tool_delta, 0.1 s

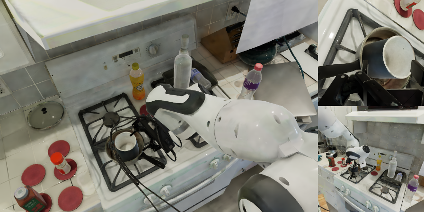R -80 816 460, -65 76 -8, -65 -49 58, 66. Camera 959, 0 79 61, 100 0 0

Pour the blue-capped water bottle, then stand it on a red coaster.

R457500469506494485501
